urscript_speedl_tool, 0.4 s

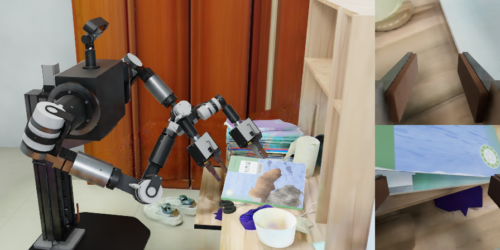R 133 777 1576, 59 77 -26, -39 -1 -92, 74. L 314 756 1696, 60 71 -36, -51 0 -86, 30. Base. Camera 843, 0 34 94, 100 0 0

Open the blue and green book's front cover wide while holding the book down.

speedl(in_tool([0.041, 0.009, -0.021, 0.06, 0.54, -0.05]), a=5) # right
rq_move(60) # right
speedl(in_tool([-0.011, 0.006, 0.021, 0.00, 0.00, 0.00]), a=5) # left
rq_move(150) # left
set_base([0.000, 0.000, 0.000])
